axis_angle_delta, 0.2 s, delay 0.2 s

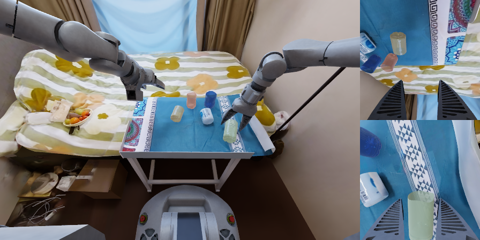R 513 -230 38, -2 18 -98, -32 -93 -16, 87. L 622 159 201, 62 -19 -76, 16 98 -11, 86. Base. Head 0 51. Camera 47 25 631, 65 1 -76, 1 -100 -1

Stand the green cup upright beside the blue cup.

right position: 0.0 -0.2 -0.1; rotation: -0.22 0.87 0.44 0.3; gripper: 8.2
left rotation: -0.70 -0.50 0.51 0.1; gripper: 8.8
base: 0.0 0.0 0.0
head: 0.0 -0.1
